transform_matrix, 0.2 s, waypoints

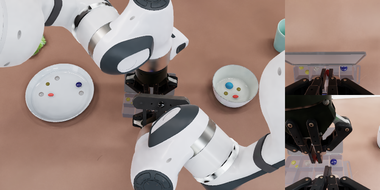R 446 -15 29, 79 -4 -62, -5 -100 0, 1. L 483 9 36, 0 0 -100, -5 -100 0, 10. Camera -3 -6 854, 51 4 -86, 5 -100 -2
right matrix: 0.615 -0.051 0.787 0.446 -0.031 -0.999 -0.041 -0.015 0.788 0.001 -0.616 0.029; gripper: 0.001
left matrix: 0.999 -0.054 -0.002 0.483 -0.054 -0.999 -0.004 0.009 -0.002 0.004 -1.000 0.036; gripper: 0.010

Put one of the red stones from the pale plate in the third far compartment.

right matrix: 0.625 -0.056 0.778 0.446 -0.035 -0.998 -0.043 -0.015 0.780 -0.001 -0.626 0.029; gripper: 0.000
left matrix: 0.999 -0.053 -0.003 0.483 -0.053 -0.999 -0.001 0.009 -0.003 0.001 -1.000 0.036; gripper: 0.019
